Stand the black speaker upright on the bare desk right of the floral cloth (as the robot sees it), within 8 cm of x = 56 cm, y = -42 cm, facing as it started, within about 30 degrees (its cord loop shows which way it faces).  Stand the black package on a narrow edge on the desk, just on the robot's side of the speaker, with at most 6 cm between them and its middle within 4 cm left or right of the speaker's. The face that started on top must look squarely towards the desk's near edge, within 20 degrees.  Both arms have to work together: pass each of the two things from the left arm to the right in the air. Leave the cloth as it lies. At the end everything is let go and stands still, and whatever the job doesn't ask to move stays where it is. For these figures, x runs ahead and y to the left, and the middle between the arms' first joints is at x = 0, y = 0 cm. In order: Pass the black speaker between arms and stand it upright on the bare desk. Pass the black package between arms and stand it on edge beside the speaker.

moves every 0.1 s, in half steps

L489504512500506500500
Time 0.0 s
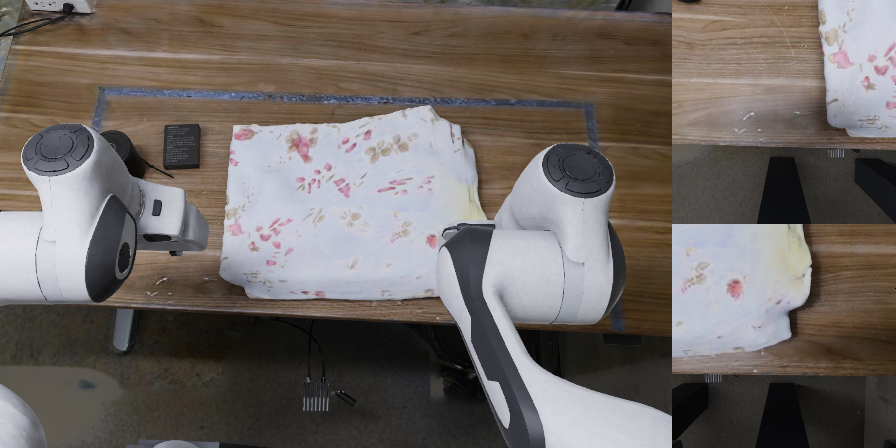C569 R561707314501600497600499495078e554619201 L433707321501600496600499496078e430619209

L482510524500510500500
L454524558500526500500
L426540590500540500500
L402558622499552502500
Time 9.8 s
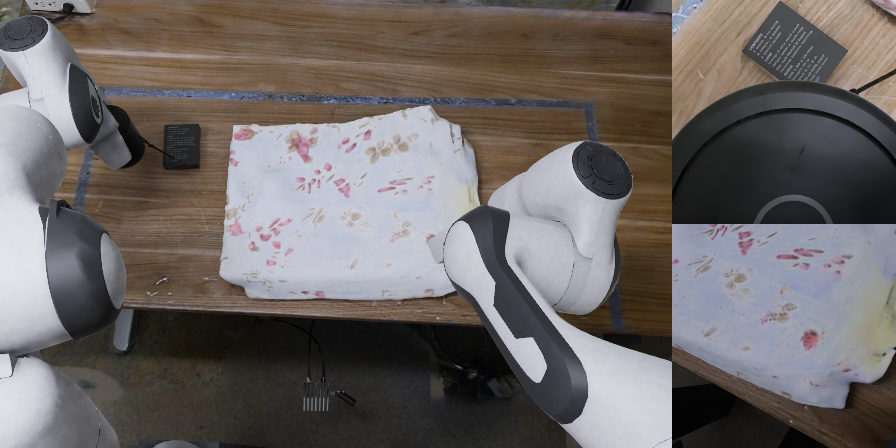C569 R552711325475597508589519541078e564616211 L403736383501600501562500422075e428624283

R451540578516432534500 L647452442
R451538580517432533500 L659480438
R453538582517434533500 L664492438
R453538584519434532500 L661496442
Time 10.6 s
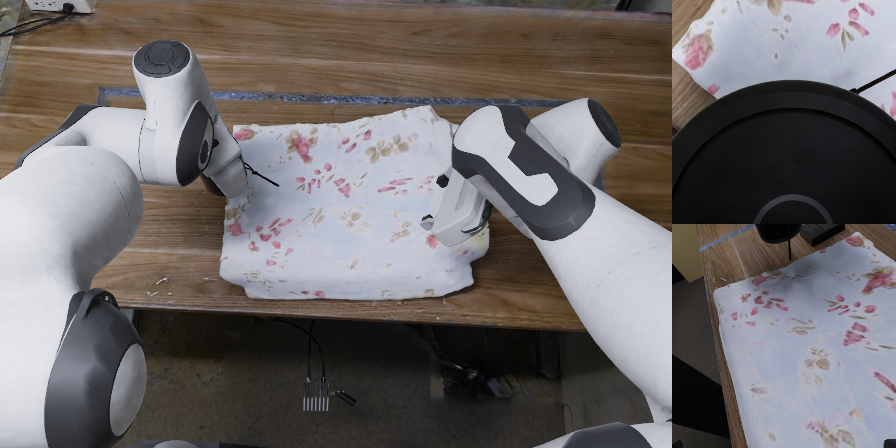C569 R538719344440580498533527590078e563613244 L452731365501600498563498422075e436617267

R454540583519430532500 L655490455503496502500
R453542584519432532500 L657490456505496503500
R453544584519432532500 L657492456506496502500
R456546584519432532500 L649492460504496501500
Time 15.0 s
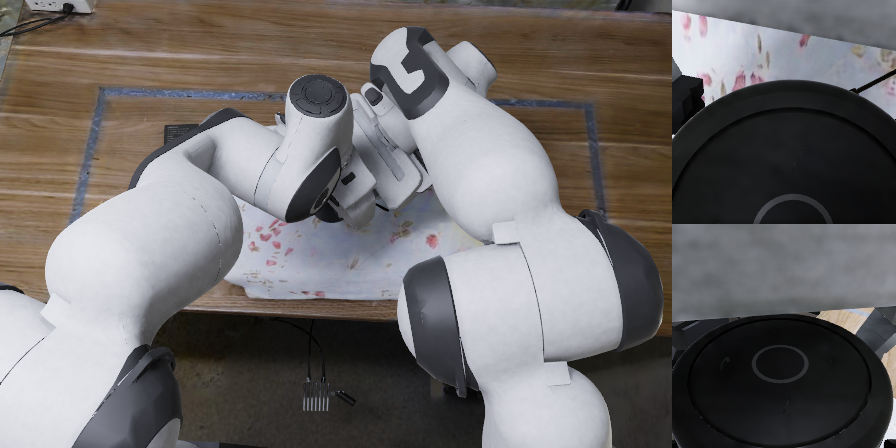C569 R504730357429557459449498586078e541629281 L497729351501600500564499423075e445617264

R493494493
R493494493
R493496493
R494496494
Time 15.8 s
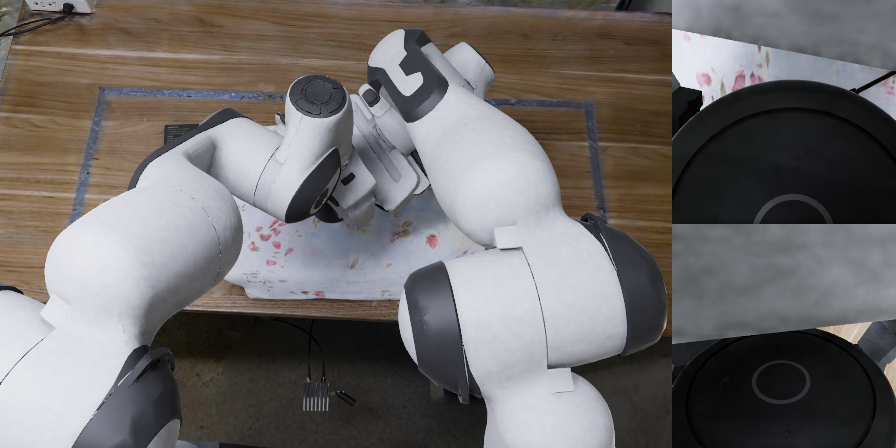C569 R503729356429558459451501587078e541628280 L497729351501600500564499423075e445617264

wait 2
R501500503500498500495
R501500503502498501495
R501500503502498501491
R501500503502498501495
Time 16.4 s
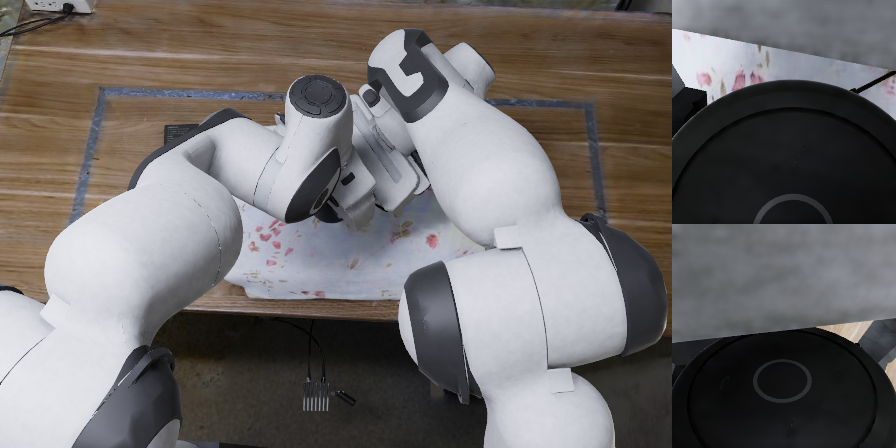C569 R503729356429558459451501587075e541628280 L497729351501600500564499423075e445617264

R501500503502498501495
R501500503502498501495
R501500503502498501506
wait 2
L500502500500500500514
hold
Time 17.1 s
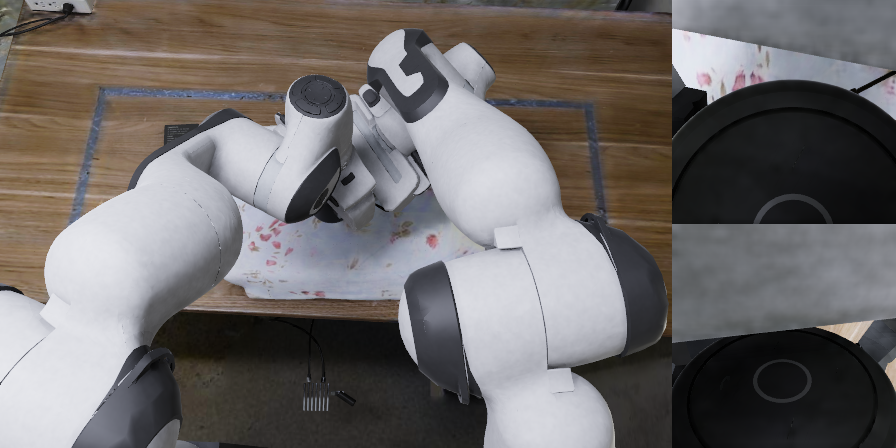C569 R503729356429558459451500587075e541628280 L497729351501600500564499423076e445617264

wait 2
L498504499
L498506499
L493504496
L489502491
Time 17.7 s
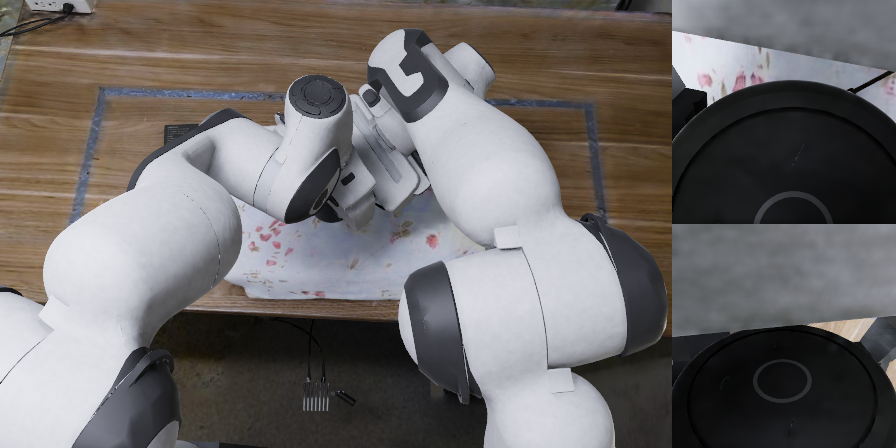C569 R503729356429558460450499587075e541628280 L497729351501600500564500423076e444617264

R507500504 L473498482
R513500509 L457492474500498500500
R537500517 L418498496500484500500
R557500523 L387504521500470500500
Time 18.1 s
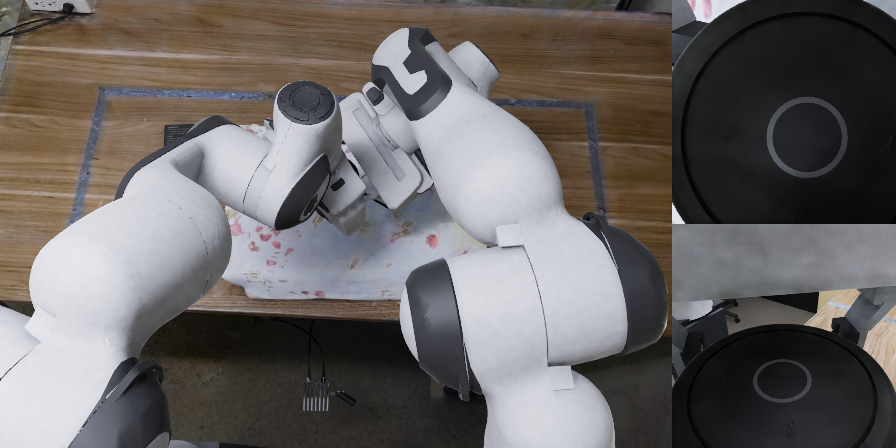C569 R505729358428558461451499587075e542629281 L491729349500600500566500425076e442616262

R597502524 L364518556500458500500
R630504522 L356528579500448500500
R659504517 L361538593500442500500
R676504514 L368546600500440500500
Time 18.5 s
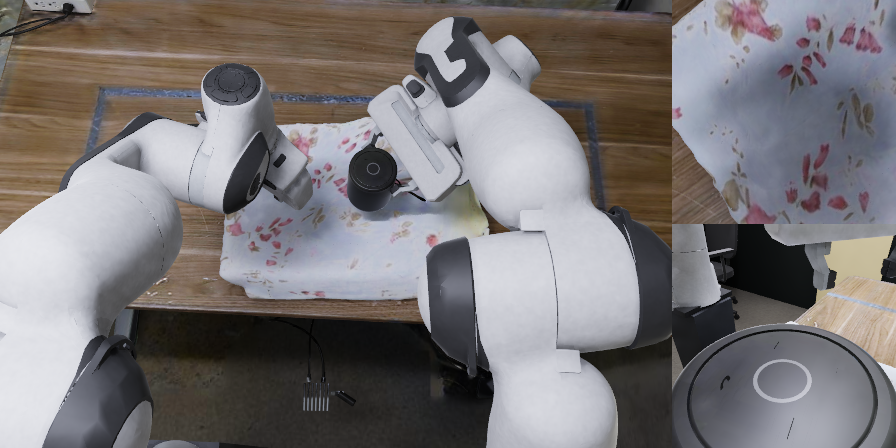C569 R523730362428558462452498588075e547631285 L468730359500600501582500442076e438616263

R680504512496496499500 L375556609498440499500
R676504509494496498500 L380560619496440499500
R674506510495494497500 L381564625496440499500
R671506511495494497500 L381566628497440498500
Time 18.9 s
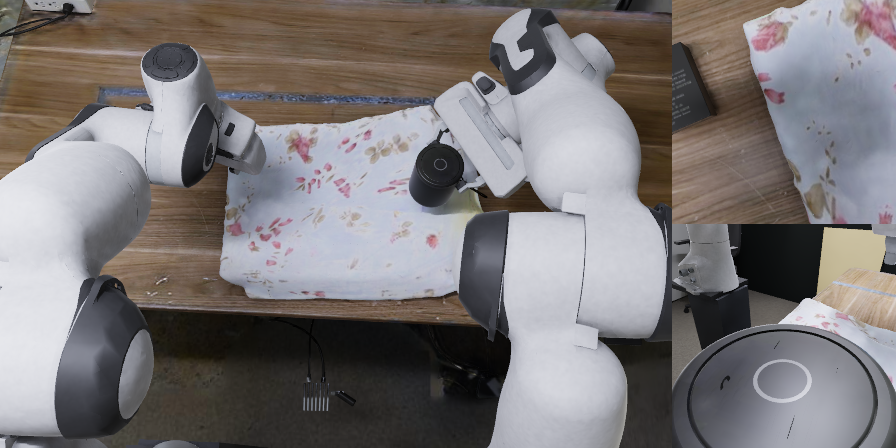C569 R550731363427557463453498588075e556635290 L447735371500600502594501467076e436619272

R670508512495492497500 L390574621497442498500
R671506513495492497500 L396580616497446498500
R673506514494492498500 L415592602497454498500
R675506516494494498500 L429602592497460498500
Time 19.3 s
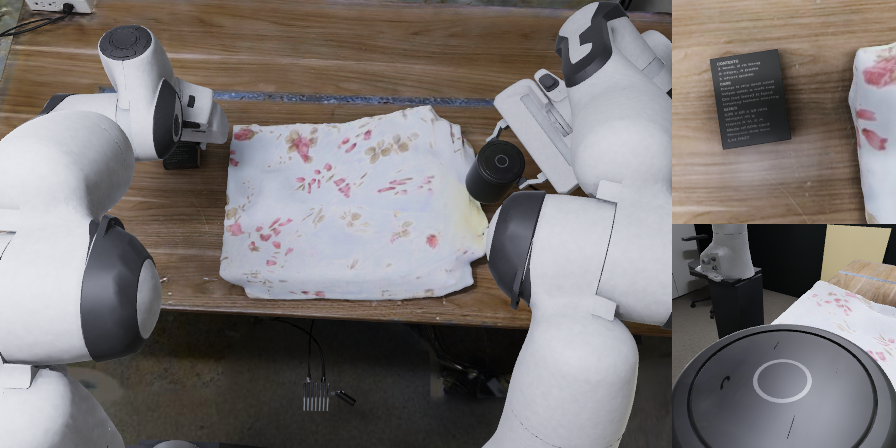C569 R576732365427557463453498588075e566642296 L431743384500600501600501490076e435626285

R670516515494492498500 L450608575497468498500
R663526515495492497500 L466610562497476498500
R635550513495492497500 L482598548498482499500
R609572513495492497500 L492584538498486499500
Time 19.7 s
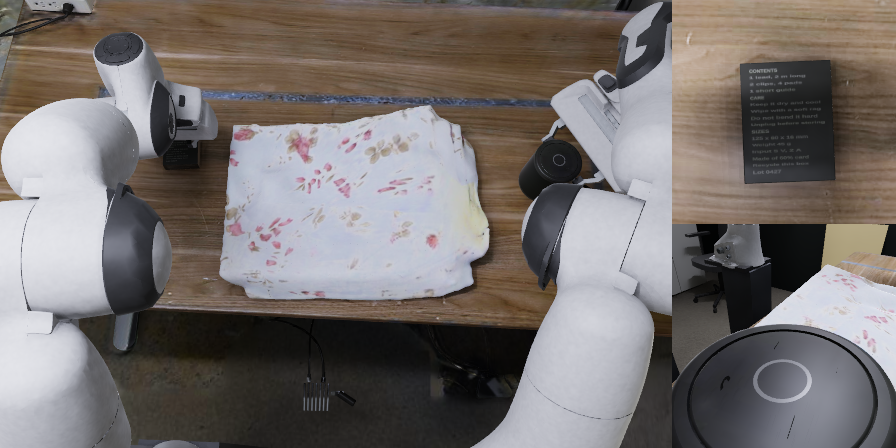C569 R600737367427558464454497589076e578653301 L425755389499600501600501500076e435633295

R571588509494490498500 L499562531499490497500
R543594507494490498500 L501546527499492497500
R519588503492490497500 L502532526499492497500
R509580504493490496500 L502526523499492497500
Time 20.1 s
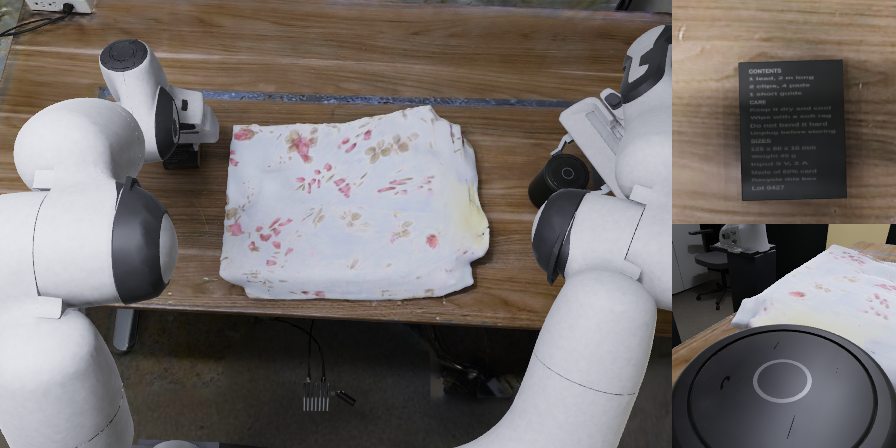C569 R607750367426556463454498589076e585665304 L424759390499600501600501501076e435636298

R505560503496492495500 L503524521499492497500
R507544504499492494500 L503524521498492496500
R508526503499494494500 L503524521498492496500
R511514502499494494500 L503524521498494496500
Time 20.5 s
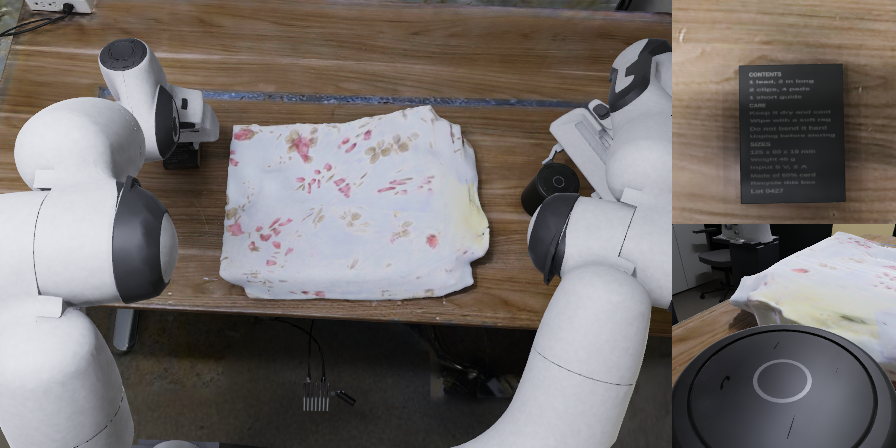C569 R607760368427556461452498588076e586671306 L424760391499600501600501502076e435636299

R511506502499496494500 L502524518499494497500
R509504501499496494500 L501518513
R509502501499496494500 L503510507
R507502500499494494500
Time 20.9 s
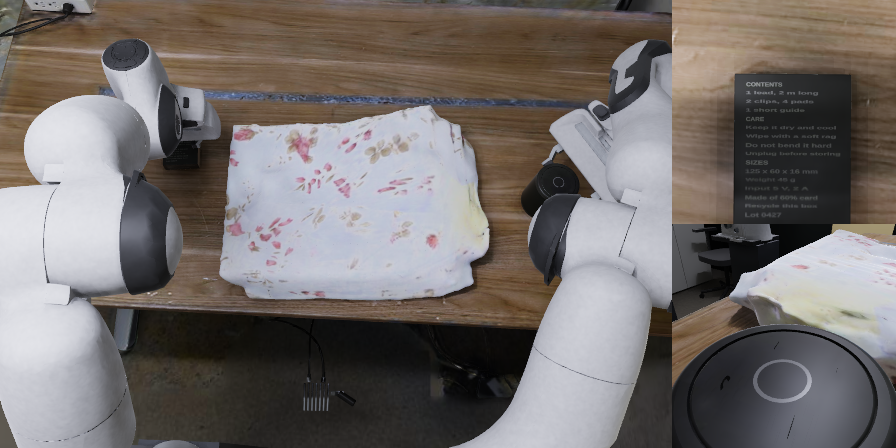C569 R607761368427556461452498588076e586672306 L425763393500600500600500504076e435639301

R507502500499494494500 L501494498
R507502500499494494500 L501492496
R507502500499496494500 L499492494
R507502500499496494500 L500492493
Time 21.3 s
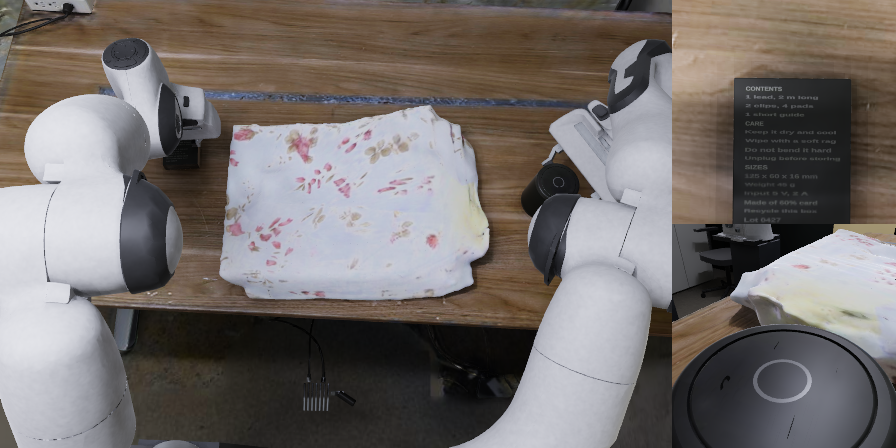C569 R607761368427556461452499587076e586672306 L425763393500600501600500504076e435640302

R507502500499496494500 L502492494
R507502500 L502492494
R506502499 L502492494
R504502498 L502492494
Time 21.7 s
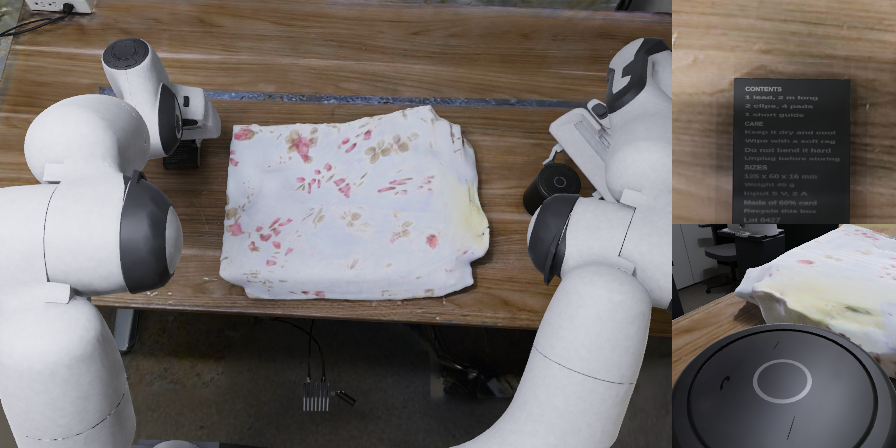C569 R608761368429558459450499587076e586672307 L425763393500600501600500504076e435639302

L500494493
L500496493
L500498493
L500500493
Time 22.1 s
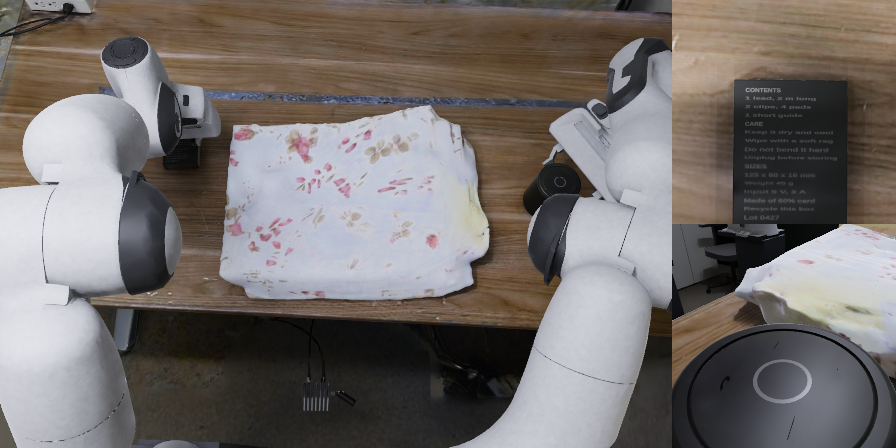C569 R608761368429558459450499587076e586672307 L425762393500600501600500504076e435639301

L500500493
L499500494
hold
hold
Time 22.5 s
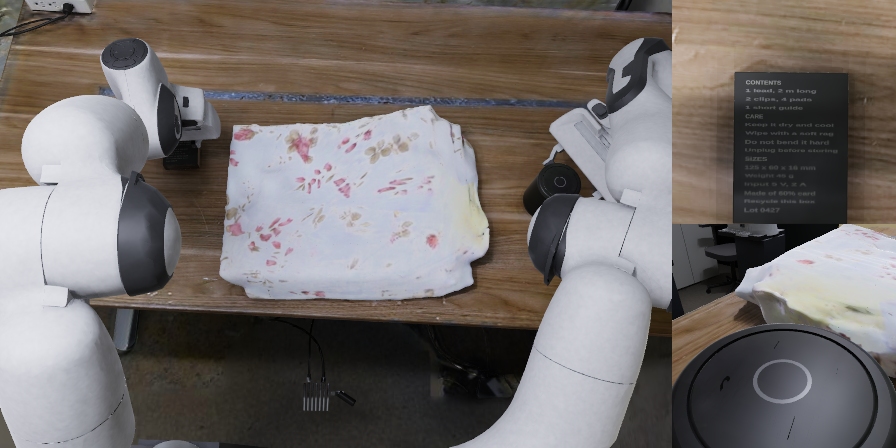C569 R608761368429558459450499587076e586672306 L425762392500600500600500505076e435639301

hold
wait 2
R501502498497500501514 L501506503
L499512504
L500526507
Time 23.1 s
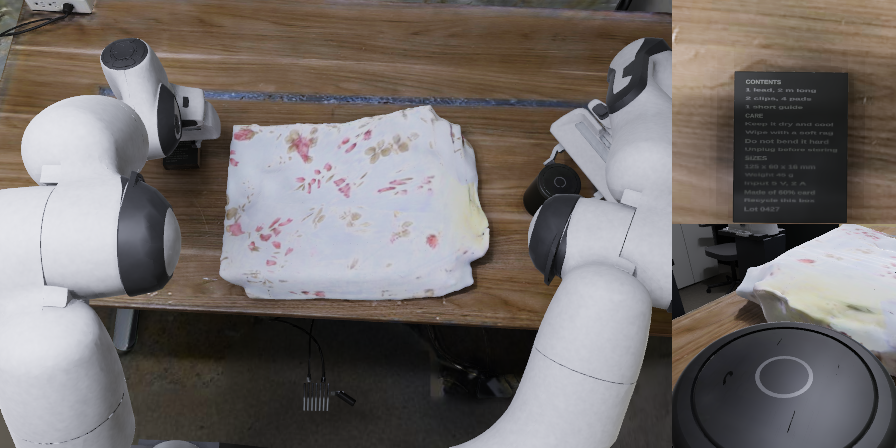C569 R608761368429558459450500587077e586672306 L425762392501600500600499505076e435638301

L501540510
R497500501 L501552513
R499498502 L501562517
R511492509 L498562521502502501500
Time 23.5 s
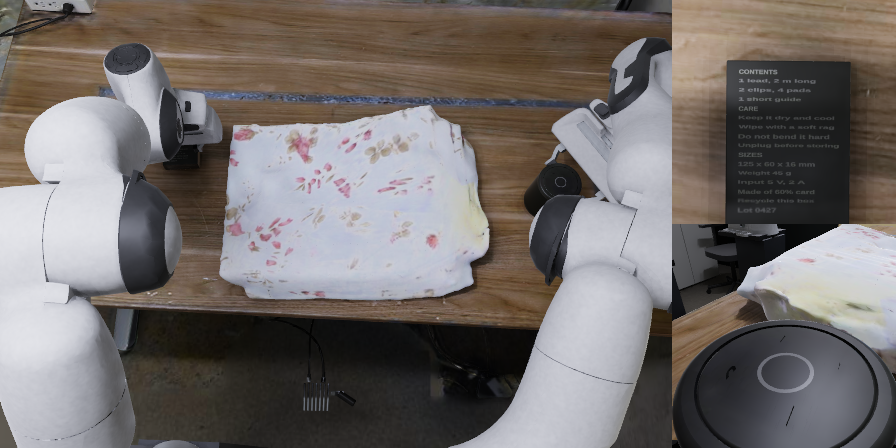C569 R609761368429558459450500587077e587673306 L425766391501600499600499504076e435640302

R522486514 L498560525
R527458518503500495500 L498548528
R523430520507500490500 L497540529
R509400518512500486500 L499530531
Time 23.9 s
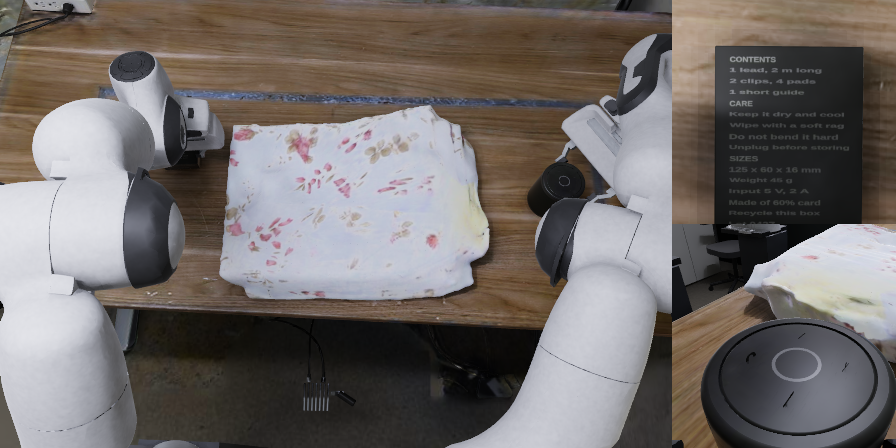C569 R614759369431560459450502587077e589674306 L425770391500600499600500504076e435642304

R494378516514500483500 L497526529
R486386510513500484500 L497524529
R479406503512502486500 L498524528
R473442497508502491500 L497524527
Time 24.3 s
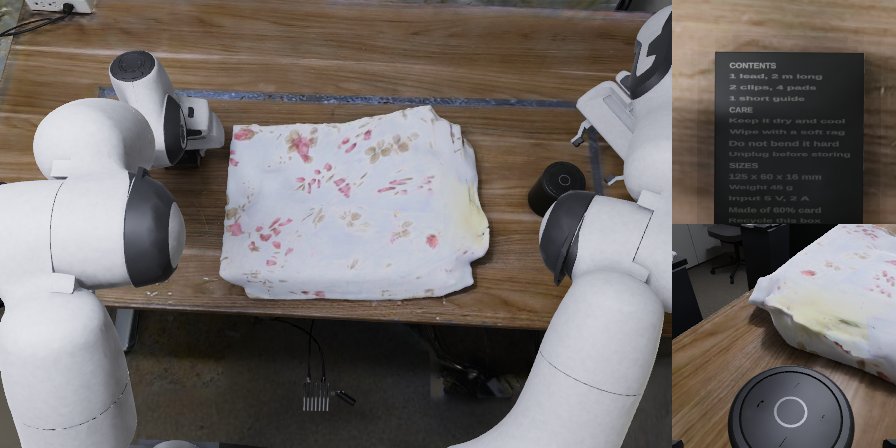C569 R616744372436567461449501586077e587665304 L425770392500600499600500504076e435643304

R473472494505504496500 L499524523
R476488493 L498520518
R477494494 L499512512
R479492498 L499502504
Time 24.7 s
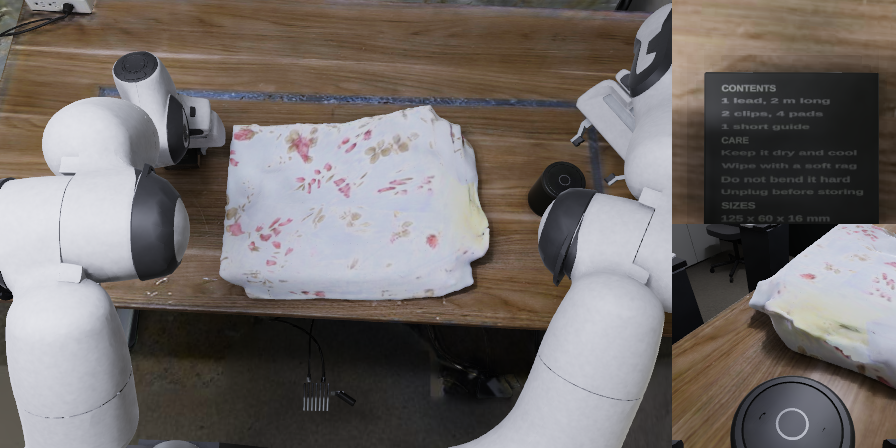C569 R615743371437567462450502586077e586662303 L425774395500600500600500504076e435646307

R480488501 L500494500
R481486499 L501490496
R483488496 L501490496
R489496491 L502492494
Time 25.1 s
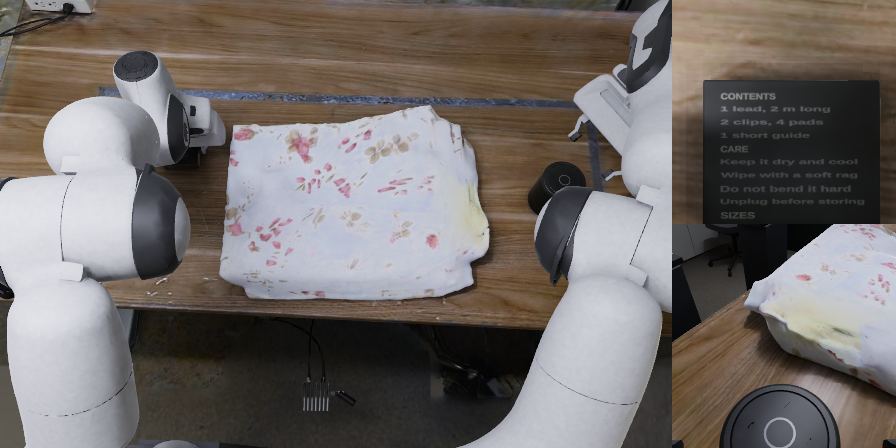C569 R613741372438569463449501586077e584660302 L425774395500600500600500503076e435647307

R494506491 L500492493
R499510494 L500492493
R501510498 L500492493
R501506503 L500492493
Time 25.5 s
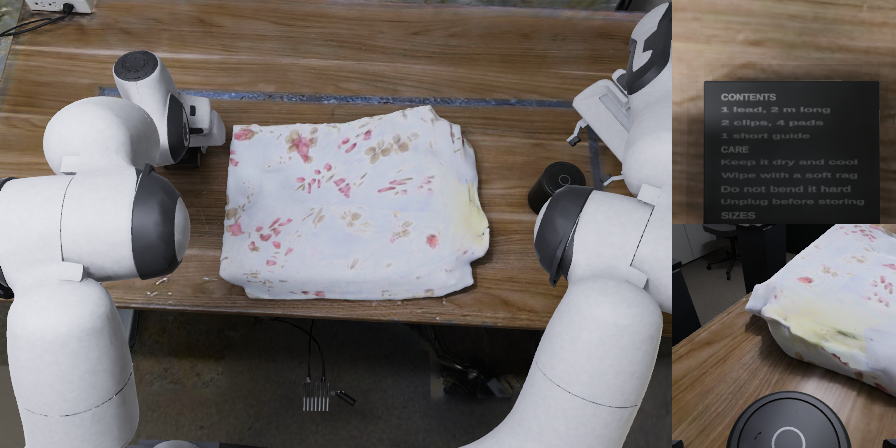C569 R613742370437568463451502587077e583658302 L425774395500600501600500504076e435647307

R500502507 L500492493
R502500508 L501494491
R503500507 L501498491
R504500505 L501500491
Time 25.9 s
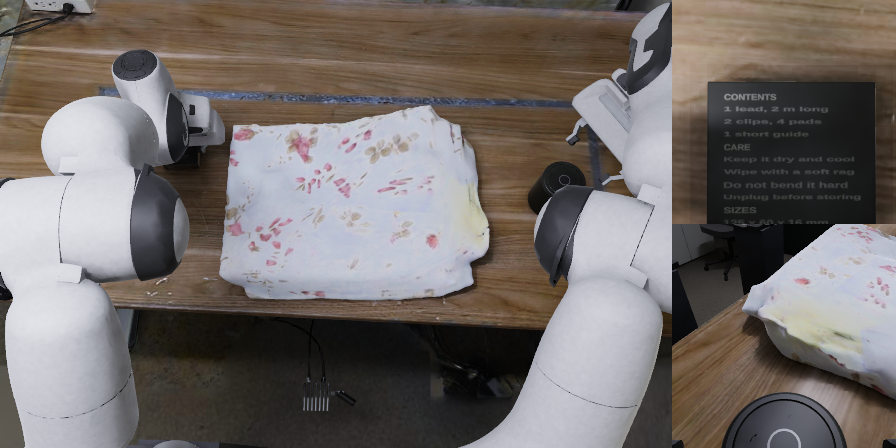C569 R612742370436568464451501587077e583658302 L425773395500600501600500504076e435646307

R504500505 L502500494
R505500503
R505500503
R505500503
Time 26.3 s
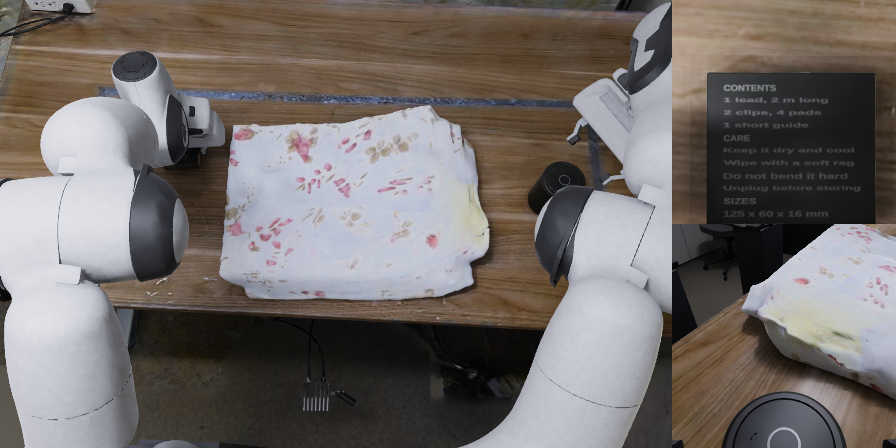C569 R613741370436568464451501587077e583658302 L425773394500600500600500504076e435646306

R502502504
R501502503
R499504502
hold
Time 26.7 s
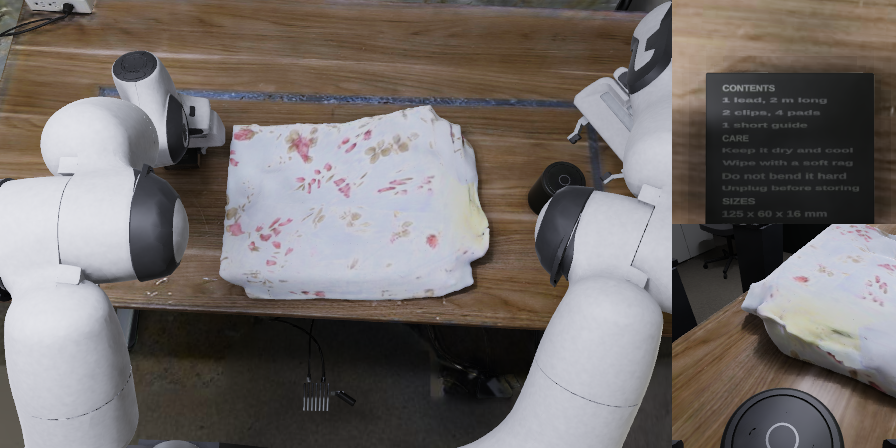C569 R613742371437569464451500587077e583658302 L425773394500600500600500504076e435645306

hold
hold
hold
R499496497
R499496497
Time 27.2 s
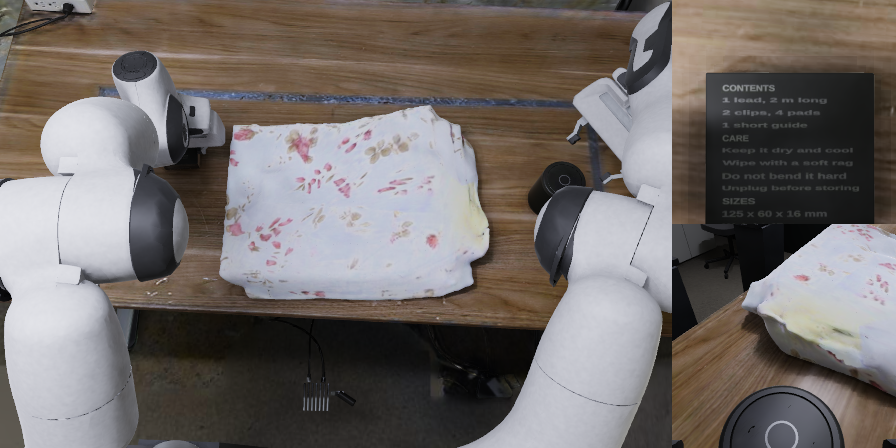C569 R613742371437568464451500587077e583659302 L425773394500600500600500504076e435645306

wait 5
L500504500
L500508500
L500518500
L500530500
L499534502
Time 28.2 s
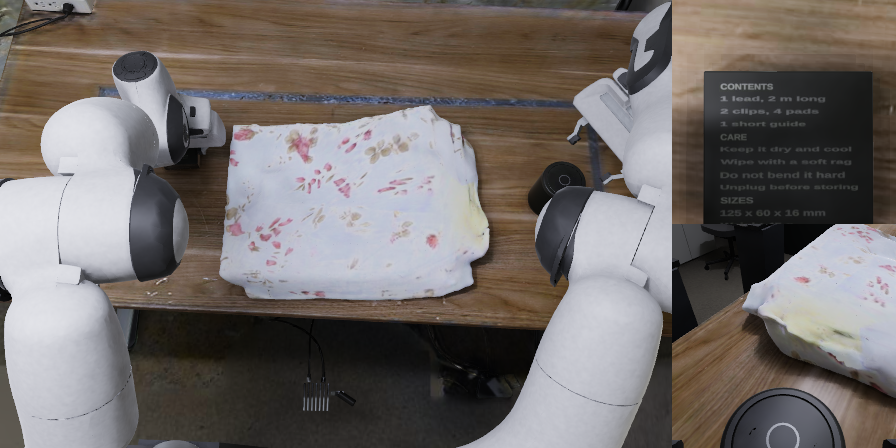C569 R613742371436568464451500587077e584659302 L425773394500600500600500503076e435646307

L499540502
L498536503
L496532507
L496526509
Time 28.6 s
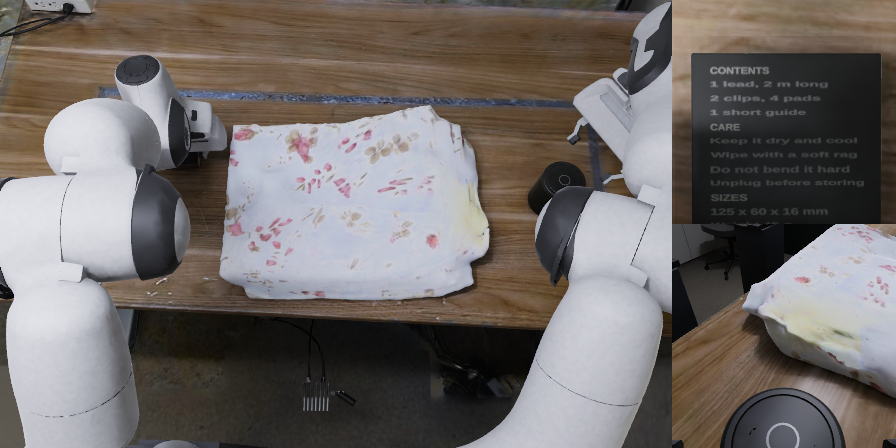C569 R613742371436568464451500587077e584659302 L425775393500600499600500503076e435647307

L495522511
L497520512
L497520512
L497520512
L498516511
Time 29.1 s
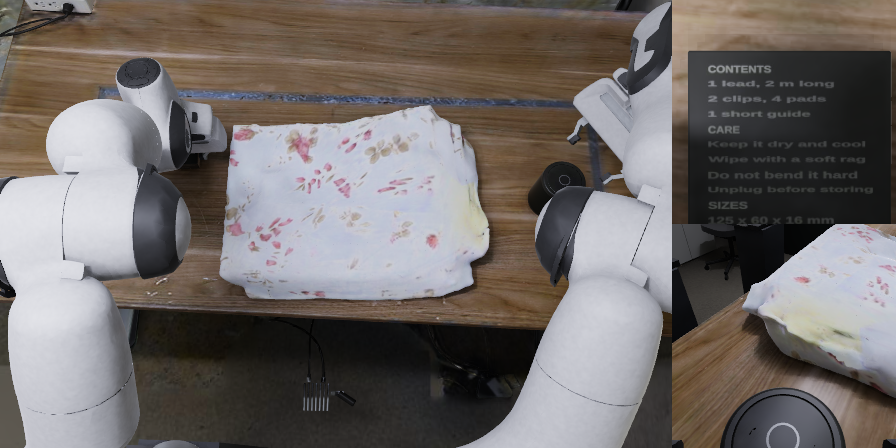C569 R613742371436568464451500587077e584659302 L425777393500600500600500503076e435647308

L498510511
L499504509
L500498507
L501496503
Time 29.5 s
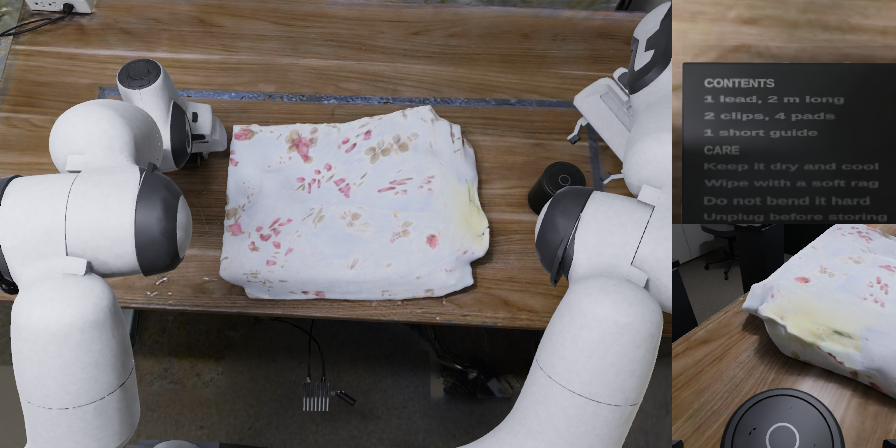C569 R613742371436568464451500587077e584659302 L425778395500600500600500504076e435649309

L501496498
L501498496
L501498496
L501498496
L501498496
L501498496
L501498496
L501498496
L501498496498500499495
L501498496498500499495
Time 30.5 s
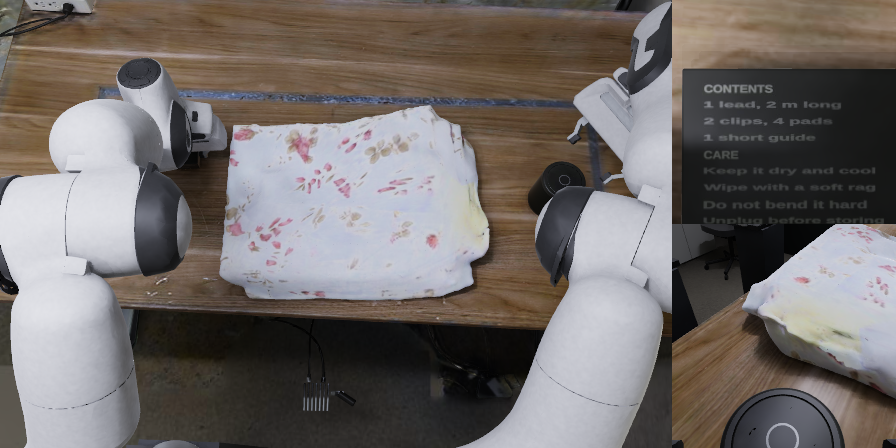C569 R613742371436568464451500587077e584659302 L425778395500600501600500504073e435649309

L501498496498500499491
L501498496497500501491
L501498496499500502495
L501498496499500502495
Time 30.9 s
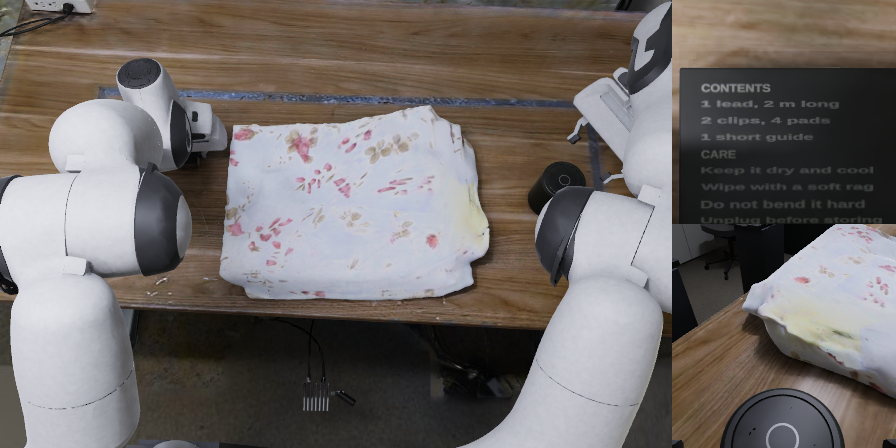C569 R613742371436568464451500587077e584659302 L425778395500600501600500503070e435649309

R488498499494502498500 L501484496500502500495
R476494501489506498500 L501470496500504500506
R441484502474518495500 L501428496501508498500
R411476503461528491500 L499388497504512498500
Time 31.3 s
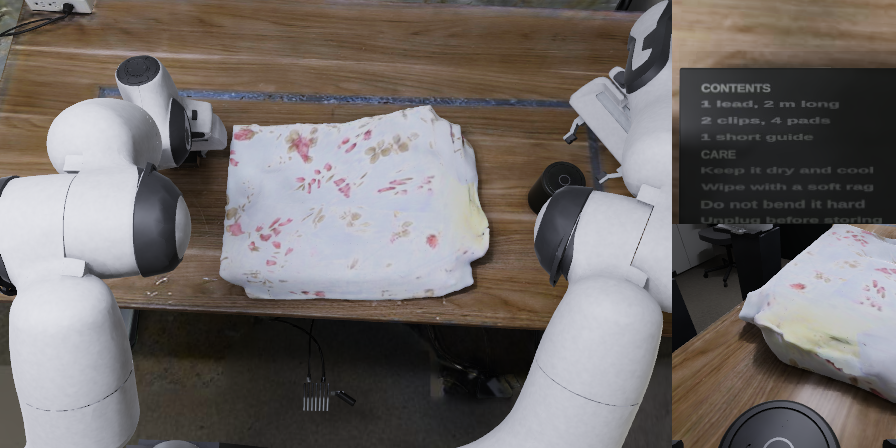C569 R609741371435566462454506589077e582658302 L425775395501600500600499501070e435647307

R380466504448538487495 L511348491507522497500
R360460505442544486495 L524322478511532495500
R351458504441548484491 L560334456514546493500
R350458501440550486491 L591358436517558492500
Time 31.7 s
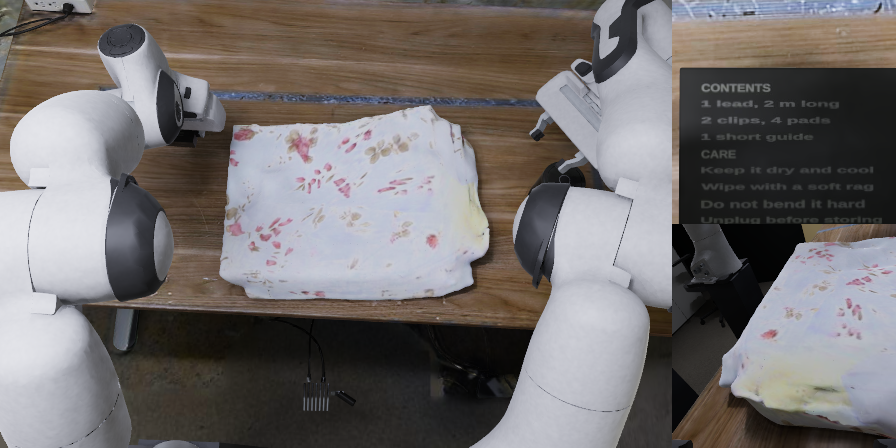C569 R590735372433559456472535590062e575654302 L431753395506600505599495485070e434635297

R352458498440552486491 L618398420518566491500
R355458497438554488496 L633430413520570492500
R358458497437554487493 L637450414523570491500
R358458497437554487495 L636460418524568489500
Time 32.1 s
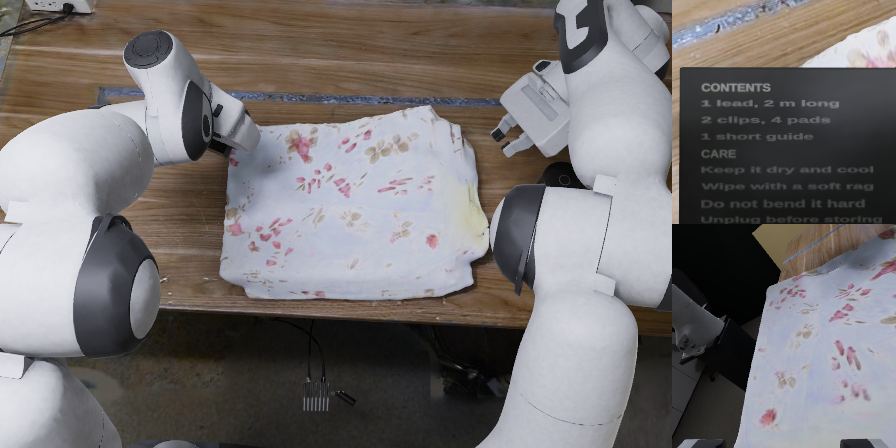C569 R569729373426551456496563578048e568648300 L452742384515599508586491450070e435625285

R357460498437554487507 L633460420525568488500
R357460498438554485500 L630456424527568489500
R357462501438554485500 L627452426527568489500
R359464502439554483500 L625450427527568489500
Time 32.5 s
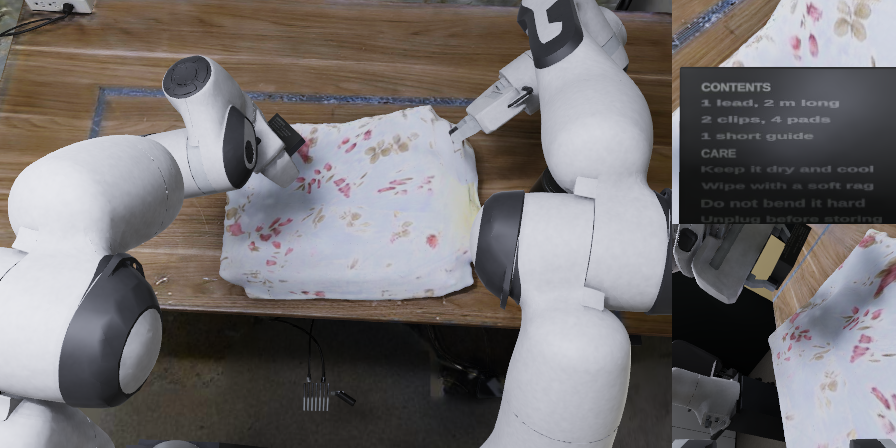C569 R547723373420542458517584552051e561643297 L475738373527596510561491421070e438621277

R357468501441554484500 L614454434526560491500
R356472500441554484500 L598458443524554492500
R362488490451544487500 L568468459519538496500
R368504482463536490500 L542476473517526497500
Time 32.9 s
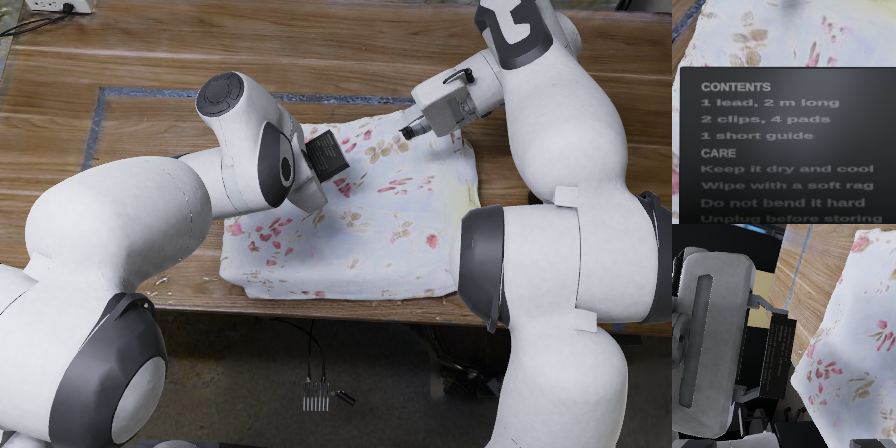C569 R526719373415538464531592523051e554637292 L492733365535593509536495407070e440619272

R392518478476526493500 L516484487513514499500
R413526478486520496500 L501488496510506499500
R445522485492516497500 L493490500508500503500
R467516492496514499500 L492490502508498503500
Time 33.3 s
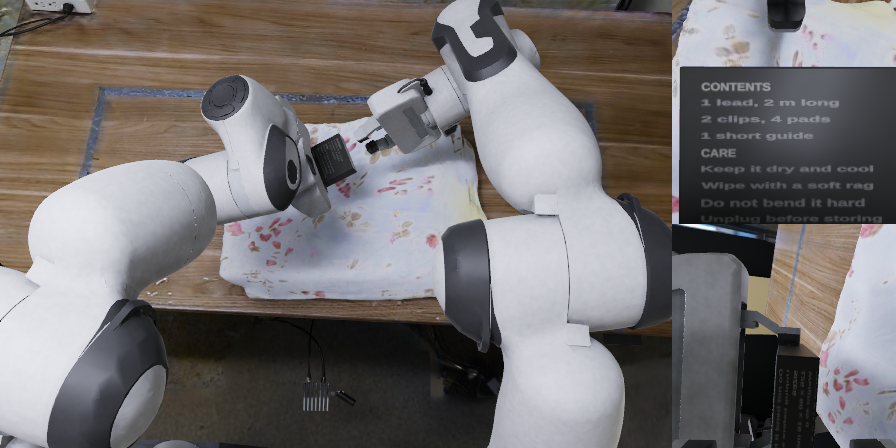C569 R512722369414537465534593515051e550634290 L494733363537593508531496405070e440619271

R486508500497514498500 L492490502508498503500
R495504504498514499500 L492490502508498503500
R498502506498512499500 L493490500506498502500
R497500508498512499500 L495492497
